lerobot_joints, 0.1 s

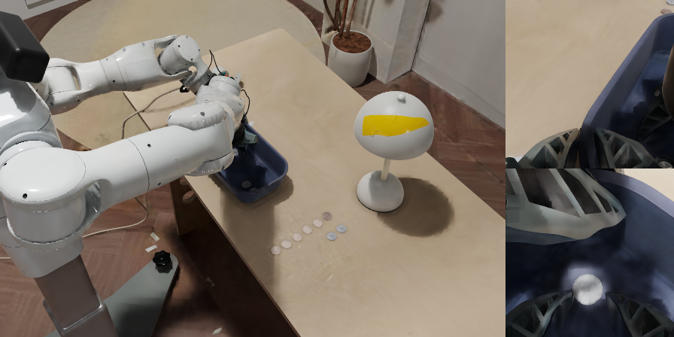R joints -10 -93 -30 -53 121 40 -19, 510 98 6, 24 19 -95, 63 -78 1, 33. L joints 57 -63 -64 -66 -2 30 -56, 560 130 47, 38 -60 -71, -83 -56 4, 11. Camera -43 -792 1086, 38 55 -74, 82 -57 0
{"right_j1.pos": -9.5, "right_j2.pos": -93.0, "right_j3.pos": -29.8, "right_j4.pos": -53.1, "right_j5.pos": 120.7, "right_j6.pos": 39.5, "right_j7.pos": -19.2, "right_grip.pos": 39, "left_j1.pos": 56.5, "left_j2.pos": -63.2, "left_j3.pos": -63.7, "left_j4.pos": -65.7, "left_j5.pos": -1.9, "left_j6.pos": 29.5, "left_j7.pos": -55.7, "left_grip.pos": 13}

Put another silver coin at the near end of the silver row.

{"right_j1.pos": -9.5, "right_j2.pos": -93.0, "right_j3.pos": -29.8, "right_j4.pos": -53.1, "right_j5.pos": 120.8, "right_j6.pos": 39.6, "right_j7.pos": -19.2, "right_grip.pos": 19, "left_j1.pos": 56.5, "left_j2.pos": -63.2, "left_j3.pos": -63.7, "left_j4.pos": -65.7, "left_j5.pos": -1.9, "left_j6.pos": 29.5, "left_j7.pos": -55.7, "left_grip.pos": 4}
